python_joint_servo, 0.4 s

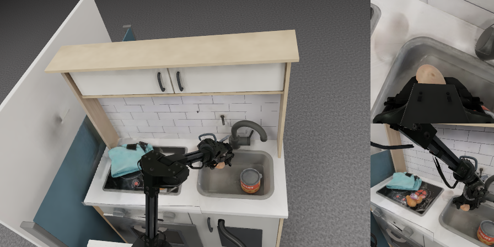R joints -30 24 18 29 39 -73, 338 -141 13, 33 13 -94, 38 -93 1, 36. Camera -210 -242 855, 64 21 -74, 11 -98 -18
arm.servo_j([-0.516, 0.417, 0.317, 0.498, 0.673, -1.279])
arm.gripper.move(0.036)

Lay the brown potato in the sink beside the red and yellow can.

arm.servo_j([-0.568, 0.509, 0.341, 0.569, 0.602, -1.394])
arm.gripper.move(0.000)
